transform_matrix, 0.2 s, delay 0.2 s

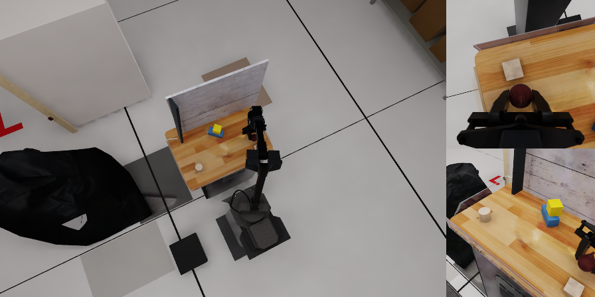R 265 -150 44, -34 10 -94, 25 97 1, 31. Camera -10 154 1151, 24 -14 -96, -44 -90 2
matrix: -0.907 0.251 -0.338 0.265 0.232 0.968 0.096 -0.150 0.351 0.009 -0.936 0.044; gripper: 0.031

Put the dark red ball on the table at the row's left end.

matrix: -0.919 0.242 -0.310 0.268 0.225 0.970 0.087 -0.151 0.322 0.011 -0.947 0.074; gripper: 0.000
